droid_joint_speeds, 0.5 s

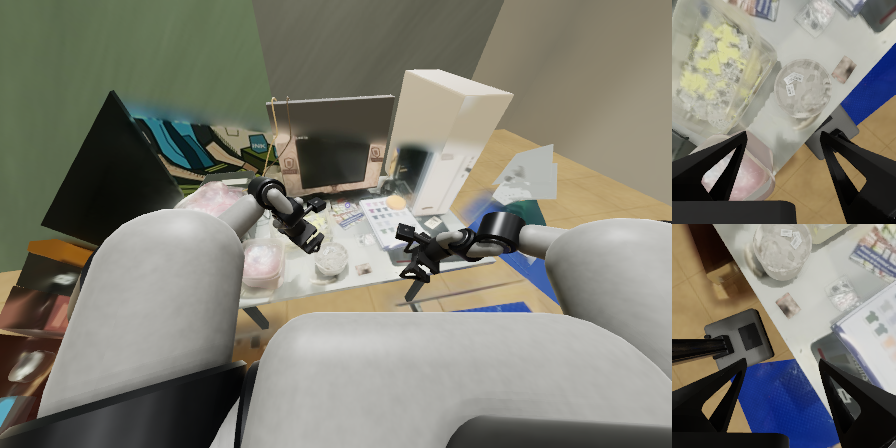R joints -11 88 -31 -148 33 41 -25, 368 -150 136, 18 45 -88, 93 -37 0, 89. L joints -13 47 -18 -134 68 89 20, 431 150 158, 23 -20 -95, -64 -77 0, 89. Torso joints 635. Base. Camera 62 58 619, 69 0 -72, 0 -100 0

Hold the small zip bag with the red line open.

[0.00, 0.00, 0.00, 0.00, 0.00, 0.00, 0.00, 0.01, 0.00, 0.00, 0.00, 0.00, 0.00, 0.00, 0.00, 0.02, 0.000, 0.049, -0.004, 0.000]
